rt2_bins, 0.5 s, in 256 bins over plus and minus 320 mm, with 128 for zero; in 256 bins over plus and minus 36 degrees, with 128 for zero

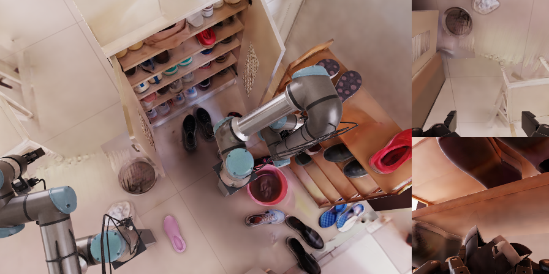R -51 -795 637, -42 -80 -42, 88 -47 0, 56. L 379 356 986, 47 -1 -88, 2 100 0, 87. Camera -148 -45 1979, 25 -16 -95, -53 -85 0

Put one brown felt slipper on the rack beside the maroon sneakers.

0 129 129 127 132 126 128 206 128 128 128 128 128 128 2
